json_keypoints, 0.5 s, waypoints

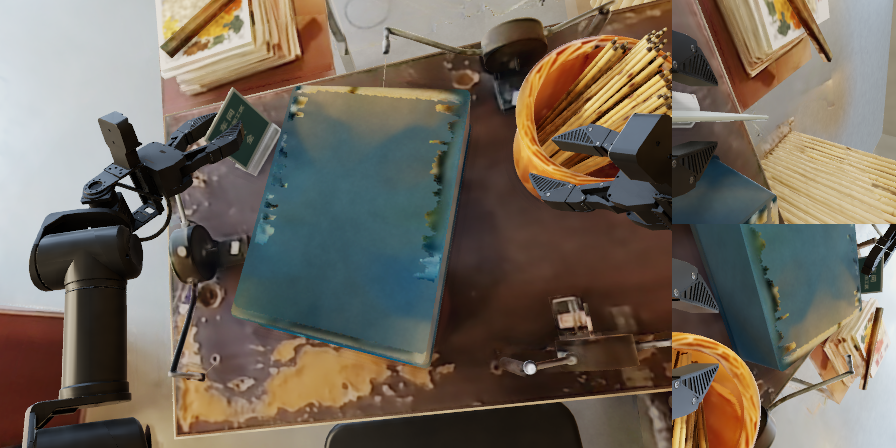R 501 -217 213, 53 46 -71, 73 -67 10, 49. L 708 260 117, 64 -55 -54, -56 -81 18, 53. Camera 298 -46 870, 25 17 -95, -13 -97 -21
{"right": {"points": [437.6, -272.9, 298.4, 475.3, -193.9, 209.3, 526.1, -240.6, 216.3]}, "left": {"points": [631.2, 326.5, 181.8, 687.2, 230.3, 123.9, 727.9, 289.8, 110.7]}}

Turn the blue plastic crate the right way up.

{"right": {"points": [497.7, -262.3, 339.7, 497.4, -170.3, 253.5, 562.1, -211.3, 244.1]}, "left": {"points": [631.4, 326.7, 181.9, 687.1, 230.4, 123.8, 728.0, 290.1, 110.6]}}
